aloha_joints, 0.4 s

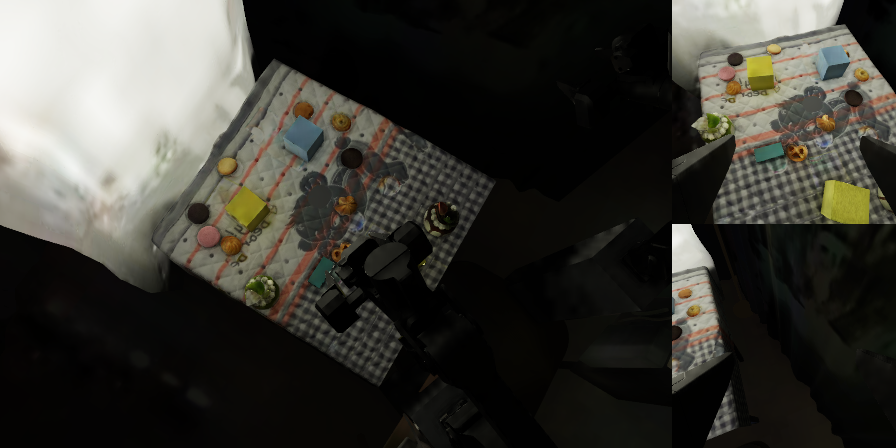R joints 1 70 75 -44 0 0, 355 -244 286, 77 1 -63, 2 -100 0, 86. L joints -1 72 73 -45 -1 -4, 354 245 252, 71 0 -71, 4 -100 4, 86. Camera 266 352 1026, 18 -15 -97, -63 -78 0
[-0.020, 1.263, 1.274, -0.794, -0.016, -0.073, 1.00, 0.015, 1.224, 1.310, -0.770, -0.005, -0.003, 1.00]

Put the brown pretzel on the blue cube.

[-0.098, 1.493, 1.294, -0.788, -0.142, -0.424, 1.00, 0.015, 1.224, 1.309, -0.770, -0.005, -0.003, 1.00]
